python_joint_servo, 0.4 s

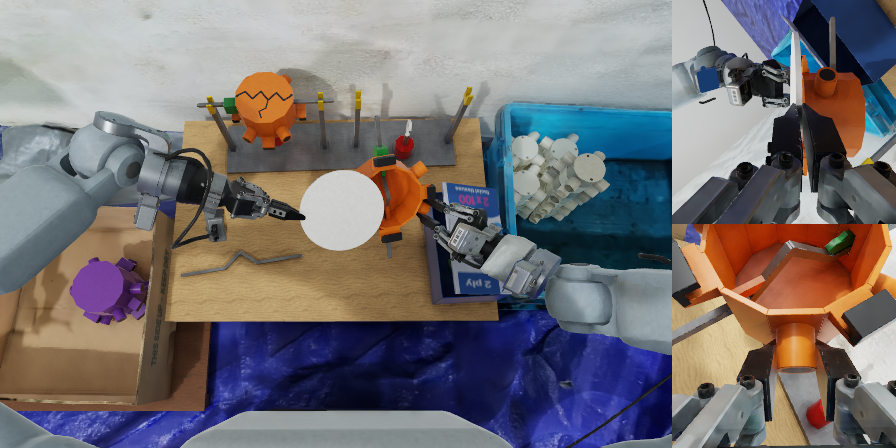R joints 54 27 -143 119 29 26 30, 412 -135 390, 61 72 -34, 75 -39 54, 23. L joints -6 -24 57 -97 95 -42 -55, 371 70 459, -19 -91 -38, 63 18 -76, 4. Camera 143 1 1184, 28 1 -96, 0 -100 -2
right.servo_j([0.936, 0.475, -2.493, 2.083, 0.509, 0.446, 0.517])
right.gripper.move(0.023)
left.servo_j([-0.109, -0.423, 1.000, -1.691, 1.651, -0.726, -0.959])
left.gripper.move(0.004)

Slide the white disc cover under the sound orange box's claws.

right.gripper.move(0.000)
left.servo_j([-0.186, -0.481, 1.098, -1.688, 1.568, -0.706, -0.852])
left.gripper.move(0.000)
